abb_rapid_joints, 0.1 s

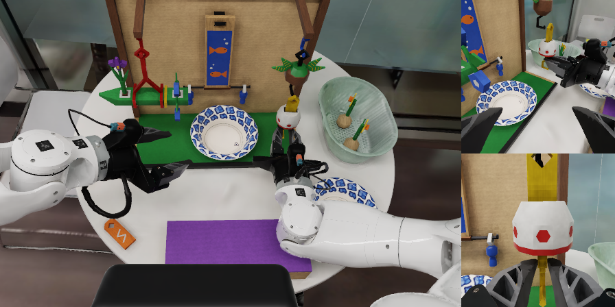R joints -39 -38 -9 -102 52 -32 -68, 515 -204 145, 99 -10 4, -10 -100 0, 8. L joints -3 -18 26 -124 -79 6 0, 405 40 229, 49 -77 -41, -84 -55 4, 68. Camera 3 -3 847, 53 -8 -84, -6 -100 6
T_ROB_R: MoveAbsJ [-39.4,-37.5,-8.9,-102.4,51.7,-31.6,-67.8], vmax, fine, tool0;
T_ROB_R: g_MoveTo 8.3;
T_ROB_L: MoveAbsJ [-2.9,-17.7,25.9,-123.6,-78.7,5.9,0.4], vmax, fine, tool0;
T_ROB_L: g_MoveTo 67.5;

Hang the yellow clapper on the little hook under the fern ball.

T_ROB_R: MoveAbsJ [-39.5,-37.8,-8.6,-101.9,51.6,-31.5,-67.7], vmax, fine, tool0;
T_ROB_R: g_MoveTo 0.0;
T_ROB_L: MoveAbsJ [-4.4,-12.0,25.9,-124.3,-78.0,8.0,-2.7], vmax, fine, tool0;
T_ROB_L: g_MoveTo 67.6;
